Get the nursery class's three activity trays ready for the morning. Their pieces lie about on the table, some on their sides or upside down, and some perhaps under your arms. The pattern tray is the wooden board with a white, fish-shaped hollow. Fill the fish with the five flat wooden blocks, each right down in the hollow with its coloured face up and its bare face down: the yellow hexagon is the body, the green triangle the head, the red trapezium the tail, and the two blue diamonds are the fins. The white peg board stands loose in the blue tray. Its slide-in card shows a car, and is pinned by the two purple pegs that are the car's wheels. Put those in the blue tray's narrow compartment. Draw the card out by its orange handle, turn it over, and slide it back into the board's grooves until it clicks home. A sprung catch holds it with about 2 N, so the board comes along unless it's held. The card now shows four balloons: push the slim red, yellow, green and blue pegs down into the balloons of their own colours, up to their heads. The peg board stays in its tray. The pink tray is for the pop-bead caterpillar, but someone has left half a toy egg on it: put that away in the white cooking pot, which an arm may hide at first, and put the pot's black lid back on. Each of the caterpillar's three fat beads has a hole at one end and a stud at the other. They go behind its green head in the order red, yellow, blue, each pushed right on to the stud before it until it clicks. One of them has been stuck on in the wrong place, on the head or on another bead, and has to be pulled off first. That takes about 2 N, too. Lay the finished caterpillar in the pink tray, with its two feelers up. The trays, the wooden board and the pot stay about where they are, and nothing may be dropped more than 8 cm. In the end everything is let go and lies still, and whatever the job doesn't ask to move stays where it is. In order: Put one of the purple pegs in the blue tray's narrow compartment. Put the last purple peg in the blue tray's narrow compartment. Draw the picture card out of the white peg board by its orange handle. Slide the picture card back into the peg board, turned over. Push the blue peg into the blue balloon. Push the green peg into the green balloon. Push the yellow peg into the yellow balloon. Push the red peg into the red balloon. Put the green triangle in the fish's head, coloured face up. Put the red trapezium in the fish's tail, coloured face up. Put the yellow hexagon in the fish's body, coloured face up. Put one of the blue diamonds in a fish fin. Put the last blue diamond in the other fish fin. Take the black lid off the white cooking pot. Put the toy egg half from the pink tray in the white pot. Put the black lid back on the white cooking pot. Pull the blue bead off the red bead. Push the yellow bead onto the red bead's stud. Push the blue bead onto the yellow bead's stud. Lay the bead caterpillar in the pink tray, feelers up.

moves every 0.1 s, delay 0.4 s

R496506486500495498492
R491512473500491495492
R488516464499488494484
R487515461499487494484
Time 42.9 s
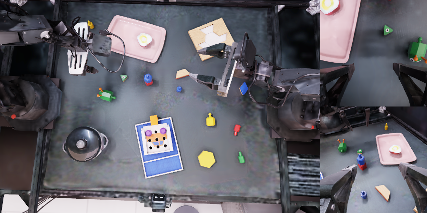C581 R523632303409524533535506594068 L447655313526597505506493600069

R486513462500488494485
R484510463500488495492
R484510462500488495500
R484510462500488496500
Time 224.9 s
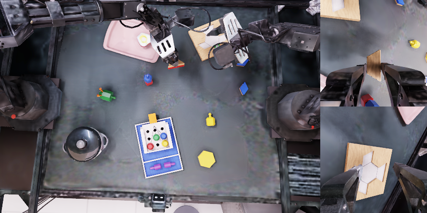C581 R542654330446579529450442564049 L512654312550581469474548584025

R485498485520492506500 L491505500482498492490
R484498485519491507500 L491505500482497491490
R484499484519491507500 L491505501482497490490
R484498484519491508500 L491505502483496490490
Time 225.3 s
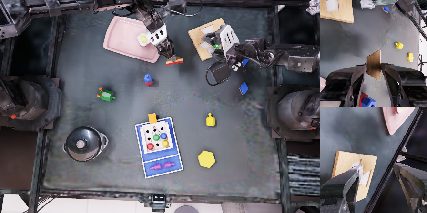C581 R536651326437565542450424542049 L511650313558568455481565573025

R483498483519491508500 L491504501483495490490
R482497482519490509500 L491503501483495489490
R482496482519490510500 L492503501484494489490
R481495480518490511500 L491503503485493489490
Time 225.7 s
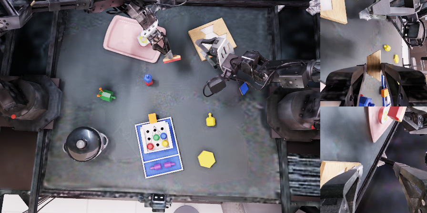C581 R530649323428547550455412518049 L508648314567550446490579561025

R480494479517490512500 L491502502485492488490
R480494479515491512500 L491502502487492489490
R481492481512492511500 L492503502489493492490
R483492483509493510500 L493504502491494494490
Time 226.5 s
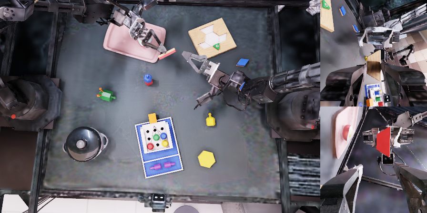C581 R517644314412506548479406475049 L505644316583514447509592538025

R494501499 L494507501494496498490
R494501500 L495507501495496498490
R494501501 L495506501495497498490
R495501502 L494505501495497498490
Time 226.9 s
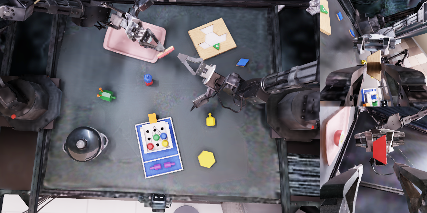C581 R513642313411500545485406470049 L504642317587507450513593535025

R496501501 L494508501495497499490
R498501500 L495508501496498500490
R499502498 L496508500497499500490
R500502498 L497509499497499500490
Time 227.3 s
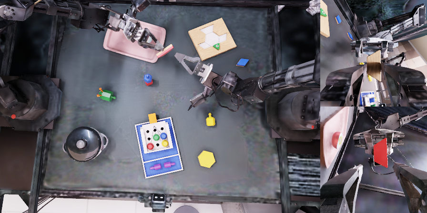C581 R511642313411500545485406470049 L503641317588502453515593533025

L496509500497499501490
L496510499497499501490
L497507500
L498504500
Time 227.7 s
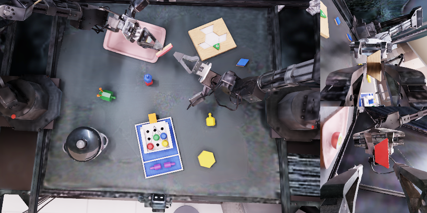C581 R510642314411500545485406470049 L503641317589501454516593532025

L499503500
hold
hold
hold
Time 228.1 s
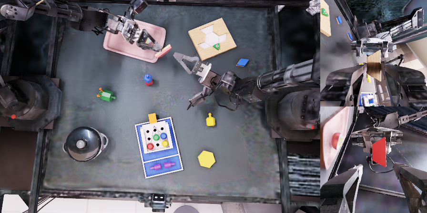C581 R510642313410500544485406469049 L502643317589500455515594530025

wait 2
R494500502
R490500505
R487499506
R489499507
R490498506
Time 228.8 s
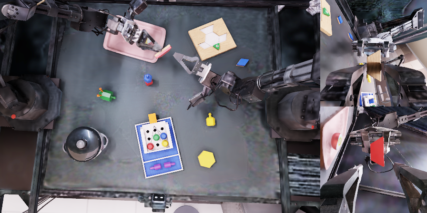C581 R510642313410499544485406469049 L502643317590500455515594530025

R492499505
R492499505
R492498505
R492499505
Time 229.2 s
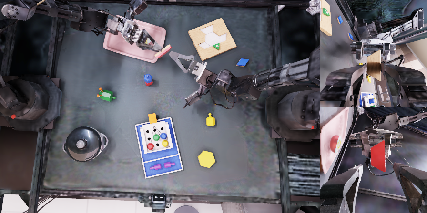C581 R506643315410500544485406470049 L502643317590500455515594530025

R495498504
R497499504
R498498503
R499498503
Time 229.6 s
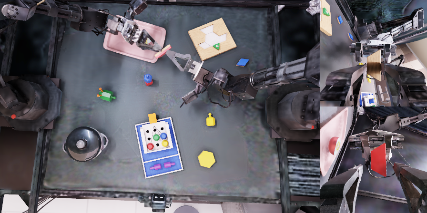C581 R504643315410500544485406470049 L502643317590500455515594530025

R499498502
R499497502
R498497501500501500492
R499498501500500500492
R500498501500500501484
R500497500500500501484
R500498501500501501484
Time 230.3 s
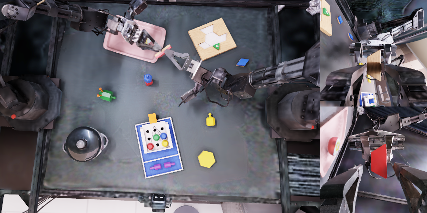C581 R503643316410500544485406469048 L502643317590500455515594530025

R500498500500500501484
R500500499500500500484
R501500500500500500485
R500500500500500500492
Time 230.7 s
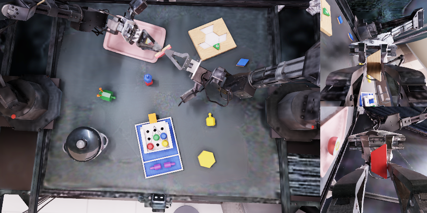C581 R503643316410500544485406469028 L502643317590500456515594530025

R501500500500500500492
R500500499500500500492
hold
hold
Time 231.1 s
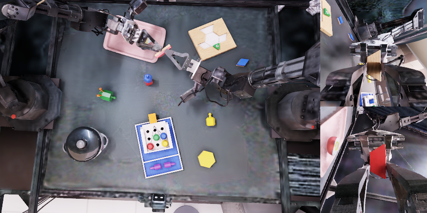C581 R503642317410500544485406469025 L502643318590500456515594530025

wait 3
L500499500500501500514
L500499499500501500514
L500500500500500500510
hold
hold
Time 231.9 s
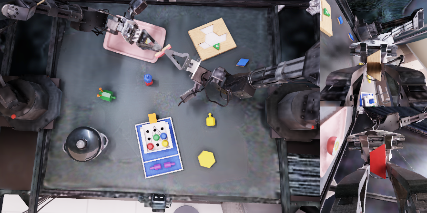C581 R503642317410500544485406469025 L502643317590500456515594530026

hold
R510501496498500498490 L492500505
R521503494496501497490 L484500508
R525504503491504493490 L473500513
R522509511487506489490 L466500519
R520509517484507487490 L475497514
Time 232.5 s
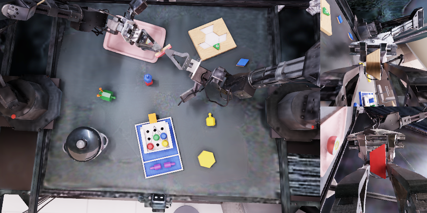C581 R503642317411500545485406470025 L501643317589500455515594530037

R521510522483509487490 L487496507
R521510522481509488490 L495497500
R521512520481509488490 L498497498
R519510520480509490490 L499497498
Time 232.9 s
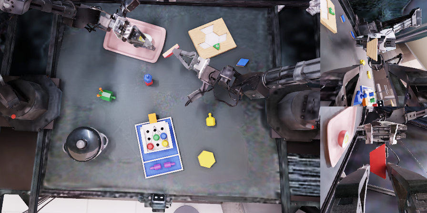C581 R510643318413512548475405480025 L494644321589500455515595529037

R516507519480509491490 L499498498
R514505520480509492490
R514504519480509493490
R514504519480509493490
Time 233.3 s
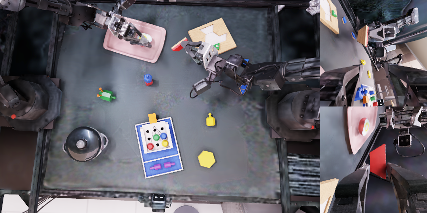C581 R518647325422536551460408503025 L492644323590500455515594529037

R514504519480509494490
R513503518480508494490
R513505518479508494490
R512503517479508495490
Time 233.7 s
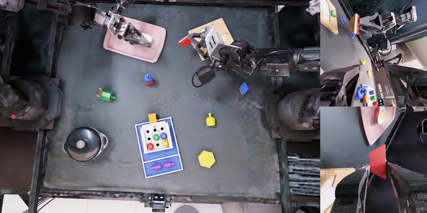C581 R524650331432556548452417529025 L491643322589500455515594530037

R513503517479507495490
R512506516478507495490
R512507517478507495490
R512507517478506495490
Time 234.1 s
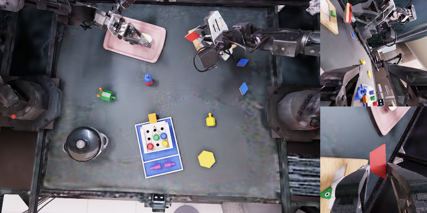C581 R530651336441571538451431552025 L491643322589500455515594530037

R512506516477506496490
R512506516477506497490
R512507516477505498490
R513509517477505498490
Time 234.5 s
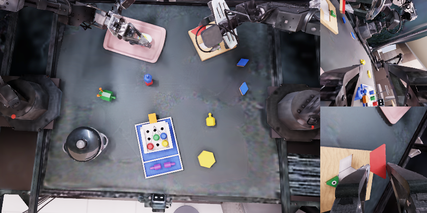C581 R535653342448582523452449571025 L491643322589500455515594530037

R513510518477505498490
R513512518477505499490
R513513517479504499490
R510509513485503500490
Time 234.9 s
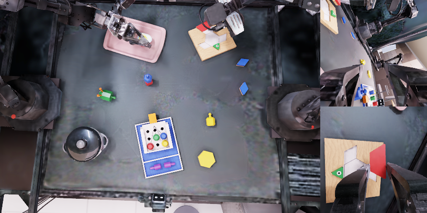C581 R540655347453588504455472585025 L491643322589500455515594530037

R504508506491502501490
R500508502496501501490
R497509500
R498510500
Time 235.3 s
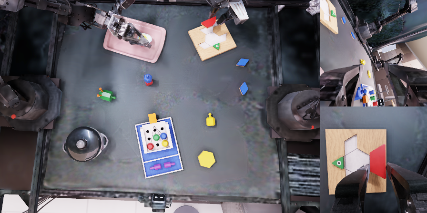C581 R546660352455588484459495591025 L491643322589500455515594530037

R497510499
R498510497
R499510496
R499509495
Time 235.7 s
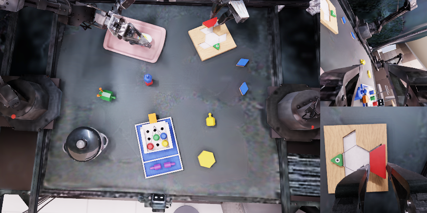C581 R547663353454587481461500592025 L491643322589500455515594530037

R500509496
R499509495
R499509495
R499506496
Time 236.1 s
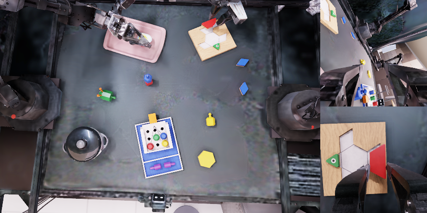C581 R547665354454587482461499592025 L491643322589500455515594530037

R498505496
R499504495
R499503495
R499503496
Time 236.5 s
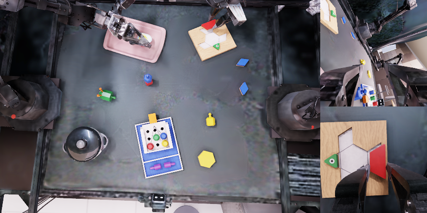C581 R547667354454587482461499592025 L491643322589500455515594530037

R498502496
R499502497
R499501498
R500501498
hold
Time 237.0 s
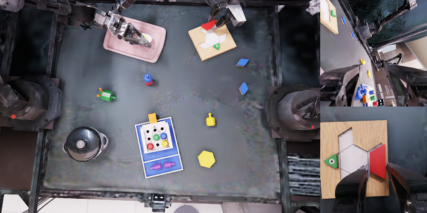C581 R547667354454587481461499592025 L491643322589500455515594530037

hold
hold
hold
hold
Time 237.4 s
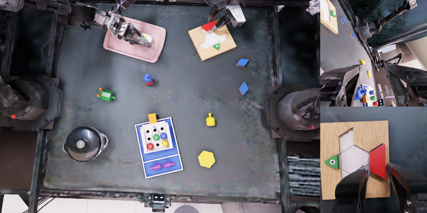C581 R547668353454586480461500592025 L491643322589500455515594530037

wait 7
R501502500
R501504499
R500507500
R499509501
R499506502
R499504501
R499502501
R500502501
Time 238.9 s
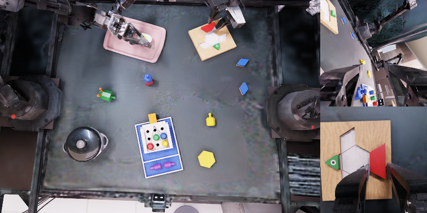C581 R547669352454586480460500592025 L491643322589500455515594530037

hold
hold
hold
hold
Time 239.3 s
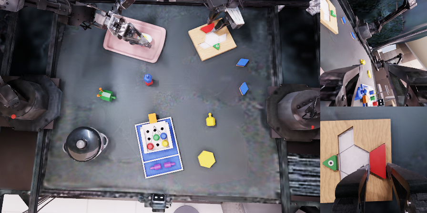C581 R546671353454586480460500592025 L491643322589500455515594530037

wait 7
R500500500500500500514
R500500500500500500508
R500500500500500500505
hold
hold
hold
hold
